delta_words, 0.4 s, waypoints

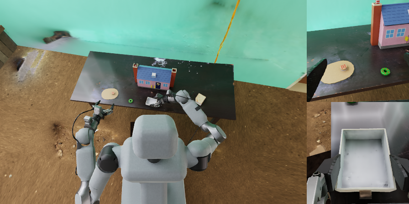R -9 1242 657, -74 64 20, 25 0 97, 64. L -324 1053 557, 27 29 92, 96 -2 -27, 100. Camera 1274, 0 88 47, 100 -1 0

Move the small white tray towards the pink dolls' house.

R left 8 down 14 near 2 tipaway 0 close 4
